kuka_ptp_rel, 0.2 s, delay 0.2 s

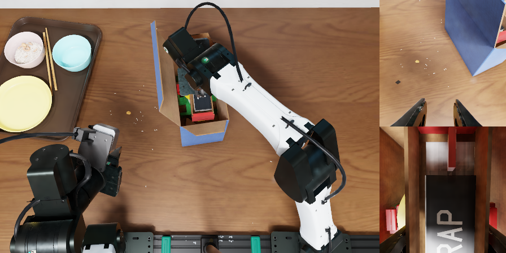R joints 41 123 113 -62 14 32, 405 32 154, 38 1 -92, 9 -100 2, 56. L joints 3 34 54 -62 18 15, 190 212 273, 72 -25 -65, -32 -95 0, 22. Camera 18 52 908, 33 1 -94, 0 -100 -1

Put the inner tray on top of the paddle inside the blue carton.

R: PTP_REL {A1 0.15, A2 0.06, A3 -0.11, A4 0.03, A5 0.15, A6 -0.20}
R: GRIP(51.6)
L: GRIP(22.5)
